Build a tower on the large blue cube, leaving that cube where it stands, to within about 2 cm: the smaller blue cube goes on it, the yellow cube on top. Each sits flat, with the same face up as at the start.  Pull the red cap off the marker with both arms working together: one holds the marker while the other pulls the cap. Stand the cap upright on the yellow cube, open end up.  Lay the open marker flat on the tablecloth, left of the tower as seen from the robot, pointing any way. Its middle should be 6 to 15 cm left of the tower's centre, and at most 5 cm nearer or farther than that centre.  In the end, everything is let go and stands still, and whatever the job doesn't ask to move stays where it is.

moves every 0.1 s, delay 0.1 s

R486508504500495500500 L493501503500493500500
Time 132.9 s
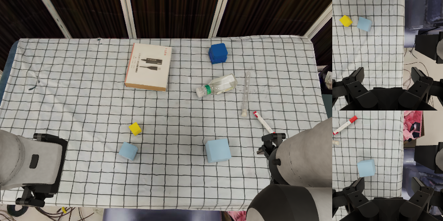C569 R553633262502600500500500400085e553549144 L432635264500600500496500400085e428549146

R472516508500490500500 L487502506500487500500
R450529514500482500500 L475503510500475500500
R433541518499476501500 L466505514500467500500
R423550521497473501500 L461507518499462500500
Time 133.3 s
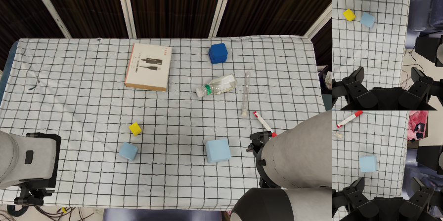C569 R543636265502600503513502401085e554548148 L427635265500600501514501401085e430549147

R421553522496471501500 L459509520499461500500
R421554524496471501500 L465509519498465500500
R421552525496471501500 L470508517498470500500
R421550527496471501500 L482506513498480500500
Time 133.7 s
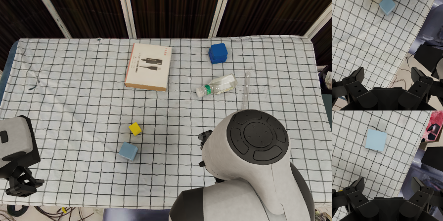C569 R521650271503600503541502409085e553543164 L416637269500600501548501412085e433547152

R420549528496472501500 L491504509498488500500
R419550528496472501500 L497503506499494500500
R419550528496471501500 L500502504499496501500
R421552529497471500500 L500502503
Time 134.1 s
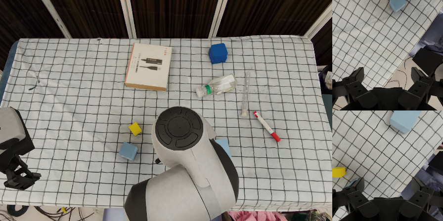C569 R494664278501600502568501426085e545543188 L414637271500600501555500416085e434546155

R421552530497470500500 L500502503
R423555529498470500500 L499502503
R424558529498470500500 L498502502
R435557525498474500500 L498502502
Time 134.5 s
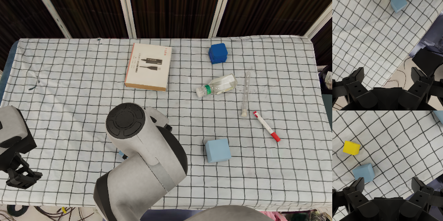C569 R472678284500600501586501449085e536549208 L414637271500600500556500417085e434545156

R445554522498477500500
R465539517499485500500
R481523512499491500500
R492510508500495500500
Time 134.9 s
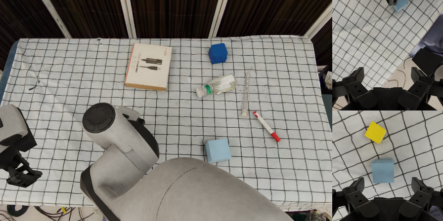C569 R462689288500600499592500461085e530556220 L414638272500600500557500418085e434545157

R497502506501497499500
R499500504501497499500
R500502502
R500503501
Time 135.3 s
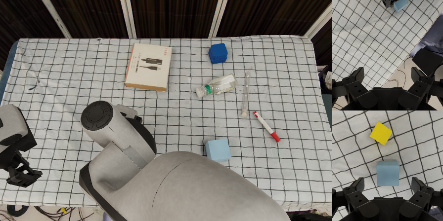C569 R461689289500600500593501463085e529557222 L414638272500600500557500418085e434545157

R500503500
R500503500
R500503500
R500503500
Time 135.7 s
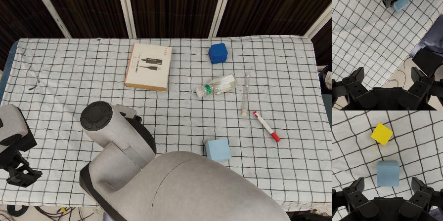C569 R461689289500600500593500464085e529557222 L414638272500600500557500418085e434545157

R500502500
hold
hold
hold
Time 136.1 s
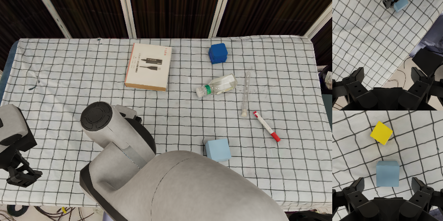C569 R461690289500600500593500464085e529558223 L414638272500600500557500418085e434545157

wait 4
R500510499
R500521499500501500500
R500528499
R498532500
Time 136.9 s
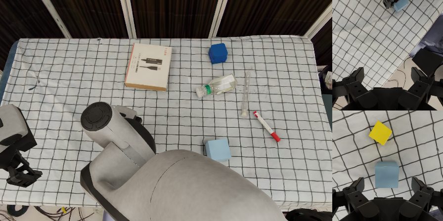C569 R462693289502600499594498465085e528559224 L414638272500600500557500418085e434545157

R497529501501503502500
R496525502501503502500
R495515503501503502500
R495507503502503501500
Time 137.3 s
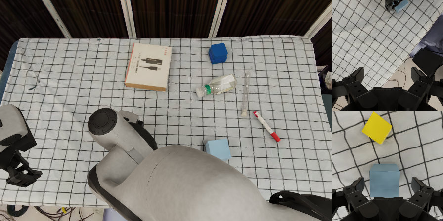C569 R463702288501600498594498466085e526562227 L414638272500600500557500418085e434545157

R495501503502503501500
R495498503502504501500
R496498502502504502500
R497499501502504501500
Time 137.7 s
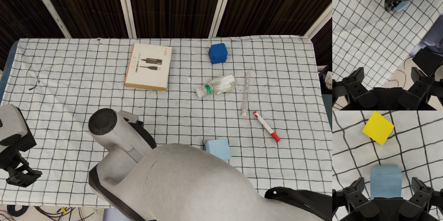C569 R462702289501600499594498465085e525563228 L414638272500600500557500418085e434545157

R498499501502503501500
hold
R500500499500501501460
R501501498500500500460
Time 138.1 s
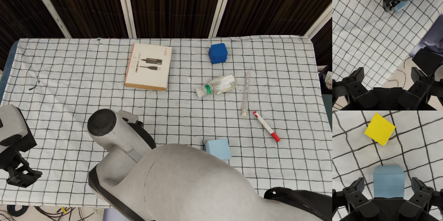C569 R461702289500600500593500463084e525563228 L414638271500600500557500418085e434545157

R502501498500500500460
R502501498500500500460
R501501499500500500460
R501500499500500500460
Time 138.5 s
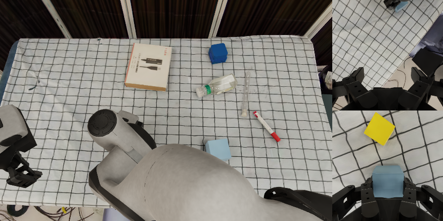C569 R461702289500600500593500463037e525563228 L414638271500600500557500418085e434545157

R501500499500500500463
R501500499500500500463
R503485499500502500463
R506469499500504500490
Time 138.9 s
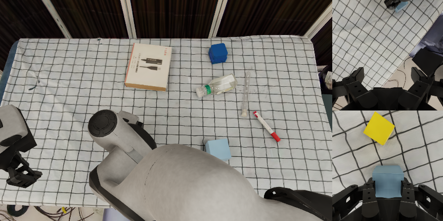C569 R461702289500600500593500462037e526562227 L414638271500600500557500418085e434545157

R523451499500512500490
R541436497499521500490
R564438495498527500490 L511510508
R581446492499530500490 L521521516
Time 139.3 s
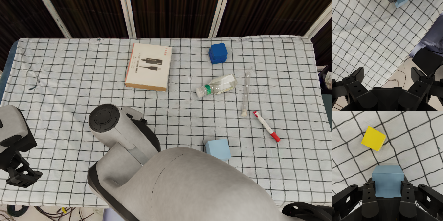C569 R468690291500600501585501448037e530557221 L414638271500600500556500417085e434545157

R590460490499530500490 L537537528
R593472487498530500490 L549551539
R591478486498530501490 L557562547
R588479487498530501490 L560567551497500497500
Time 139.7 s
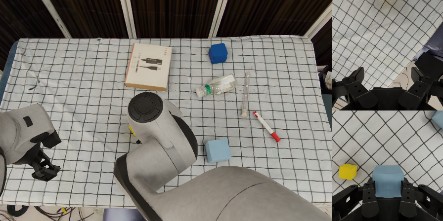C569 R499680291501600501563500422037e541547208 L428650279497600503555504417085e433543168

R585479488499530502490 L560569553497499496500
R583478489499530502490 L560567556497499496500
R582483489499530502490 L560565557497498496500
R581488489499531502490 L560565558497499497500
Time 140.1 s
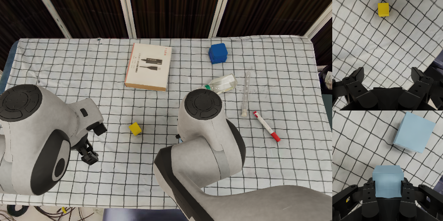C569 R526677291502600501536500407037e548544200 L446667291498600502555503417085e433543191

R568499490499528502490 L558566558497499498500
R555508491499524502490 L556569557498499498500
R530508493499515502490 L548565551498499498500
R511504495500508502490 L540561545498499498500
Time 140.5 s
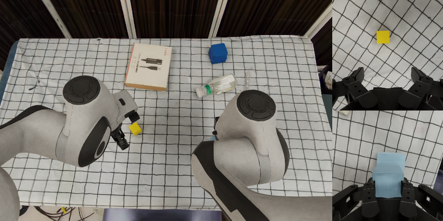C569 R543678289502600500515500401037e551543197 L460682302499600502555502417085e433547211

R499501498500504502490 L524544533
R495499500500502502490 L511528524
R495498500 L501515518
R495498500 L496507514
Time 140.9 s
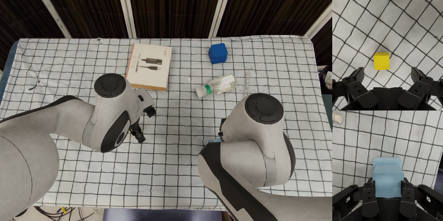C569 R544679288502600500512500401037e552543197 L468691308501600500555499416085e434553224

R496498500 L495505511
R498498501 L496506509
R500498501 L497507507
R501498501 L499507505
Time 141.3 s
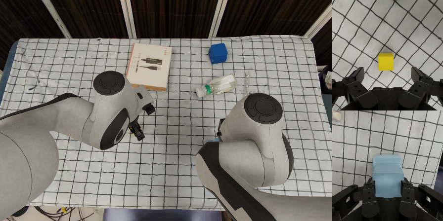C569 R542679288500600500511500401037e551543197 L466691310500600501556501417085e434554226

R502498501 L501507503
R502498501 L502505502
R501498501 L501502501
hold
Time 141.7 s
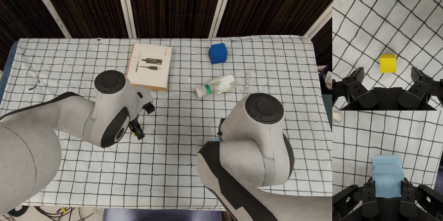C569 R543679288500600500511500401037e551543197 L467693311500600500556500417085e434555227

L499498500
L499497499
L499498498
L499498498
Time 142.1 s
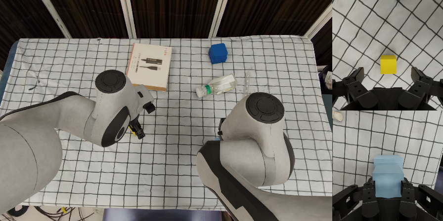C569 R543678288500600500512500401037e552543197 L467693311501600500556500417085e434556228

L499498498
L499498498
L499498498
L499498498
R501505498 L499507498500500501487
R502511498 L499516497500499501487
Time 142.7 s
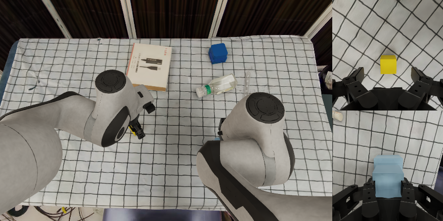C569 R543678288500600500512500401037e552543197 L466694311500600500556500417078e435556228

R501516499 L500522497500499500489
R501520499 L502527497
R501519501 L502528498
R500517502 L502528500
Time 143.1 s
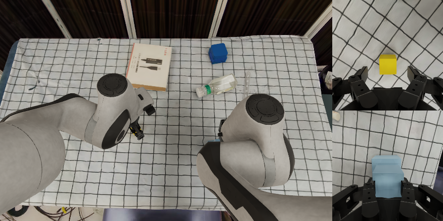C569 R543680287500600499512499401037e551543198 L466699310499600500556500417072e435557230

R500514503 L502521501
R500511504 L502514501
R500510504 L502509502
R500510504 L502506503
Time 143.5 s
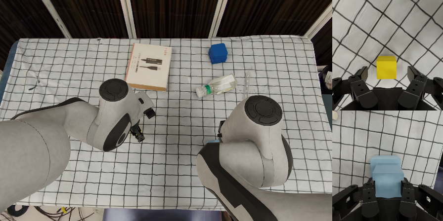C569 R543681287500600499512499401037e551543199 L466702309500600500556500417072e435559232

R500510503 L502505503
R501508502 L502505503
R501505501500500500540 L502505503
R501501501500500500540 L502505502
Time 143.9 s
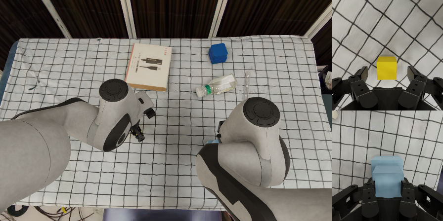C569 R543684288500600499512499401041e551544201 L466702310500600500556500417072e435559232

R500498501501500500540 L501504502500500500460
R500497501501500500540 L501502502500500500460
R500483501500500500528 L501501502500500500460
R500469500500500500515 L501499502500500500460
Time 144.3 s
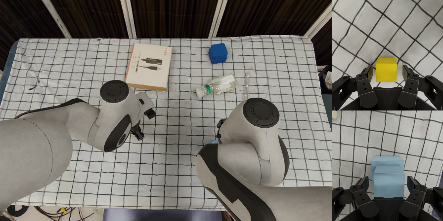C569 R543684289500600500512500401083e552544200 L466703310500600500556500417034e435560233

R516458503500509500500 L500499501500500500460
R531450505500519500500 L500499500500500500473
R553466508500530500500 L499499499500500500476
R567486511499538500500 L499500499499500500476
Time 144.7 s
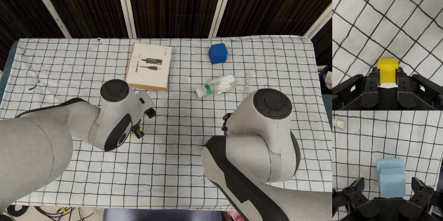C569 R550674292500600501500501400085e553543198 L467703311500600500556500417024e435560233

R573507512499541500500 L501483498499498500476
R573521514497542500500 L503467498499496500490
R571529518497542500500 L514442494499487500490
R569534524498543500500 L525421489500479500490
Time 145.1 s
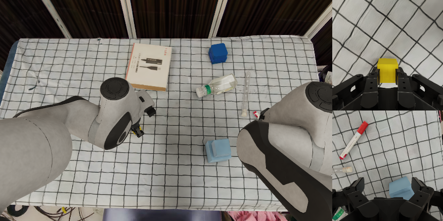C569 R574676294500600501460501408085e557544201 L467699312500600500560500420024e436558230

R567539526499543500500 L546418480500473499490
R566543526499543500500 L562424472500470499490
R554542523498537500500 L575443465499470499490
R543540520498532499500 L581460463498470498490
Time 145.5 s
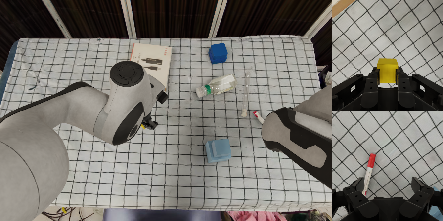C569 R596688299499600501424500435085e562550215 L486675307498600503583503444024e440551218

R524527516499521499500 L583472465498471498490
R510515513499513499500 L583477468497471497490
R501504510500507500500 L582477470497471497490
R498497507500505500500 L583477472497471498490
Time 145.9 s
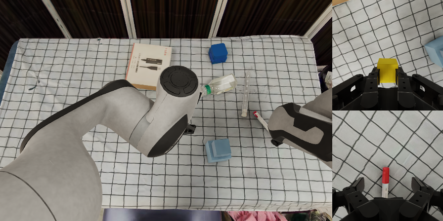C569 R601695301500600499418500443085e565554223 L508668298498600503595502468024e446550214

R497495506500504500500 L585484473497470498490
R496496504500504500500 L586491474497470498490
R496497503500503500500 L575505478497474498490
R496498501 L563516483497478499490
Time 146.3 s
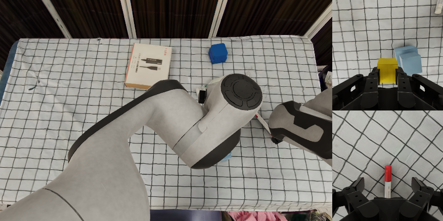C569 R601694303500600500416500446085e565554223 L534663290500600503600500499024e453552215

R496498500 L537517492497486500490
R497498499 L517512499497492501490
R498498499 L504505504498497501490
R500498498 L498499504
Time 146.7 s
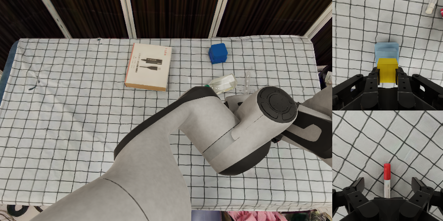C569 R600694303500600500415500447085e564554223 L544668287500600501599500511024e458556218

R501498498 L497496502
R501498498 L498495499
R501498499 L498496498
R501498499 L498497498
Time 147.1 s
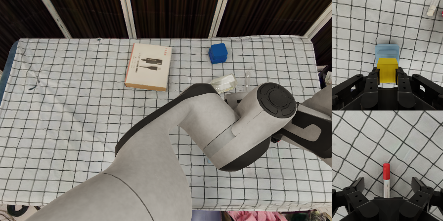C569 R600694303500600500415500447085e564554223 L543668288500600500599500511024e459557219

R501499499 L499498498
L499499498
L499499498
L499499498
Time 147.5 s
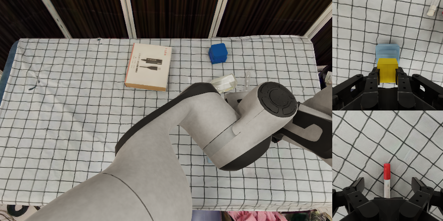C569 R600694303500600500415500447085e564554223 L543668288499600500599500511024e459557219

L499499498
L499499499
L498499499
L498499499
hold
